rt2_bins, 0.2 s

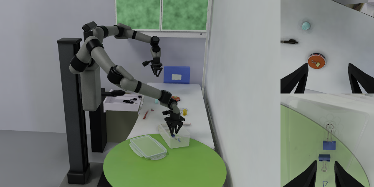R 527 -258 32, 0 1 -100, 86 50 1, 26. L 395 370 196, 1 0 -100, -33 94 0, 60. Camera 472 -1758 815, -9 94 -34, 100 9 0

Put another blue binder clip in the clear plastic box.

0 128 141 157 129 129 128 178 128 128 128 128 128 128 84
